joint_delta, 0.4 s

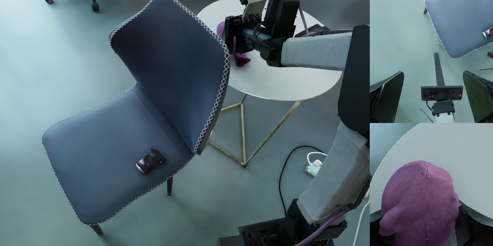R joints -5 115 72 18 -19 -8, 551 -282 703, 88 26 -40, 28 -96 -2, 63. L joints 12 87 109 -86 6 10, 280 332 899, 45 -1 -89, 0 -100 1, 87. Camera 31 -6 1162, 47 -16 -87, -19 -98 8

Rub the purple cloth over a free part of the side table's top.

R503460753150473516496
